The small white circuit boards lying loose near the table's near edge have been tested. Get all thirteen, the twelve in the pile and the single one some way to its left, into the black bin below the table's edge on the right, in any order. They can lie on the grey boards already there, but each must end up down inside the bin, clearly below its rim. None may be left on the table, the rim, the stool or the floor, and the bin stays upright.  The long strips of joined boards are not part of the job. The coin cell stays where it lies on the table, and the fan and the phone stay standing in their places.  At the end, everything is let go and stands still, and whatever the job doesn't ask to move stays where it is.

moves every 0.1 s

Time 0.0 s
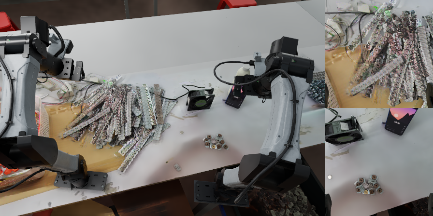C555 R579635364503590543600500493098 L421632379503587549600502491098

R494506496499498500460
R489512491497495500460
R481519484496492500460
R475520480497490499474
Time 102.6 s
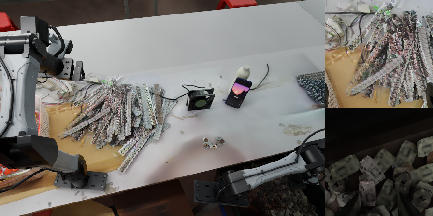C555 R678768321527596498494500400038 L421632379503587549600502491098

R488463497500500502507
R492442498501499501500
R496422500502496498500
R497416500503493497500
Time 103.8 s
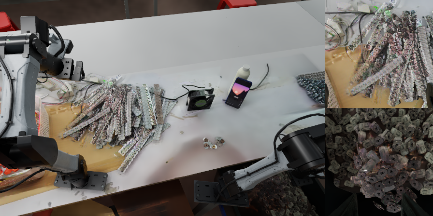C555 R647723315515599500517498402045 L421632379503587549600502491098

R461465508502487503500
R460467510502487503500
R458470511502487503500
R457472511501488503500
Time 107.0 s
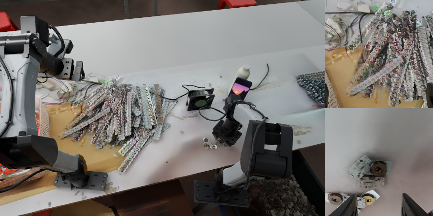C555 R571703348500600497573498431045 L421632379503587549600502491098

R494492506502502502500
R495492506502502502500
R496492505502501502500
R496492505
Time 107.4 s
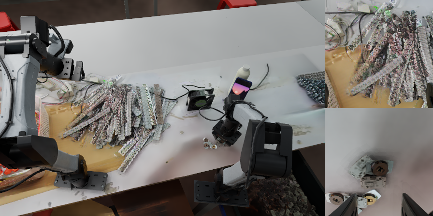C555 R571703349500600497572498431045 L421632379503587549600502491098

R496492505
R497493504
R497495502
R499496500
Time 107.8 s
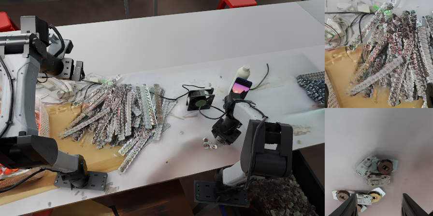C555 R570702350498600498572500431045 L421632379503587549600502491098

R499497500
R500497501
R500498502
R501499502
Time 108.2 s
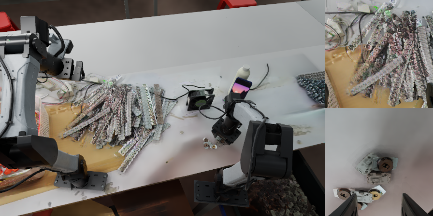C555 R569701350498600498572500430045 L421632379503587549600502491098

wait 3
R499509500500501500500
R498518499
R498523499
R497527496
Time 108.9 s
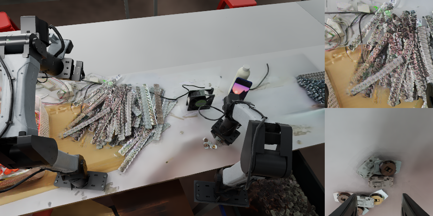C555 R569703350498600499571501430045 L421632379503587549600502491098

R498521497
R499515498
R500510498
R499510496
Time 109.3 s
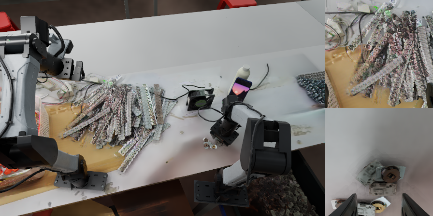C555 R569706351498600500571502430045 L421632379503587549600502491098

R499510494
R499510493
R500512494
R500512497
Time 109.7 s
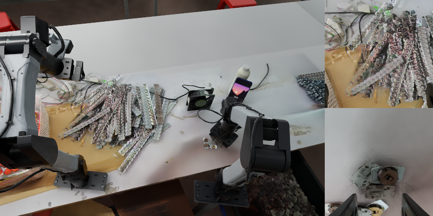C555 R569708349498600498571500430045 L421632379503587549600502491098

R500511499
R500509501
R500506501501501500477
R500505501501501500477
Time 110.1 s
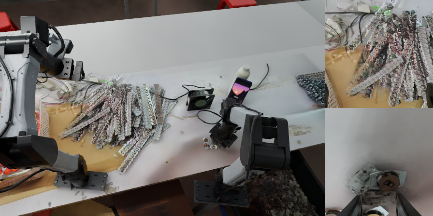C555 R569710349498600498571500430032 L421632379503587549600502491098

R500505500500501499487
R501503499500500499494
R500503499500500500494
R500503499500500500494
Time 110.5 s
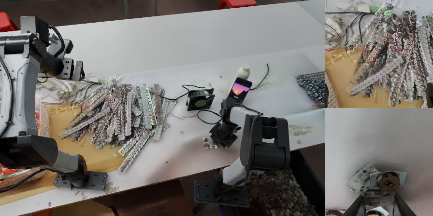C555 R569710349498600498571500429029 L421632379503587549600502491098

R500496499500500500504
R500489499
R502479499
R503469501
R508467501
R511470499
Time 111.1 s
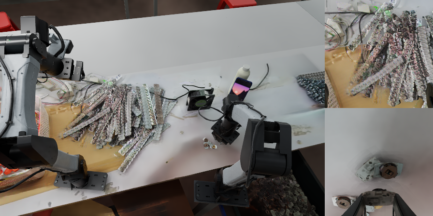C555 R570703350498600500570501429029 L421632379503587549600502491098

R509481494
R505488494
R502491497
R502492500
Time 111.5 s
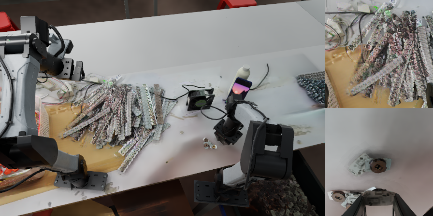C555 R571702348498600497570499428029 L421632379503587549600502491098

R502492502
R502492502
R502493503
R501495502
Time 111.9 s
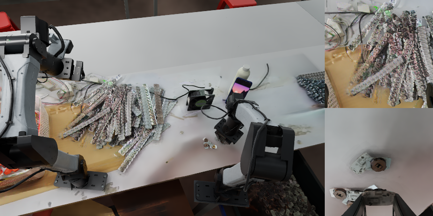C555 R571700349498600498571500429029 L421632379503587549600502491098

R501498500
hold
hold
hold
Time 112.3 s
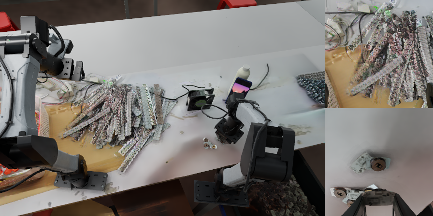C555 R571700349498600498571500430029 L421632379503587549600502491098

hold
R510500495501501499500
R520500490
R531501483501501498500
R535505476500500498500
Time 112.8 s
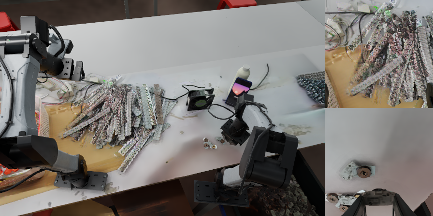C555 R579698346499600502567502426029 L421632379503587549600502491098

R536507473
R536507474500497498500
R536507475501496497500
R535507476501496497500
